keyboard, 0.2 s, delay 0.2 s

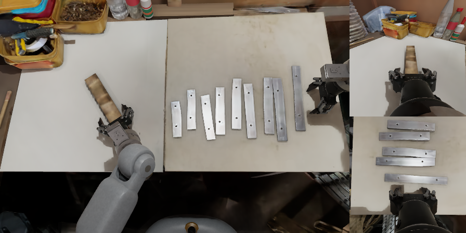R 417 844 295, -10 99 1, 1 0 100, 78. L -279 847 275, -45 58 68, 83 0 55, 88. Camera 862, -6 96 28, 100 6 0

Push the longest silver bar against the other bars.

R> a5 x1 L> f3 x26
